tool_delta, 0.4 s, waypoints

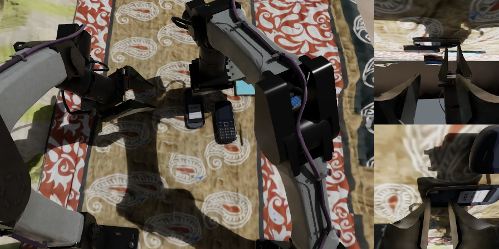R 1 625 329, 0 100 -7, 10 -7 -99, 26. L -115 561 280, 59 81 6, -10 0 100, 52. Camera 646, -4 94 35, 100 4 0

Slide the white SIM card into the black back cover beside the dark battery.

R501503500498500500500 L500500500500500500499
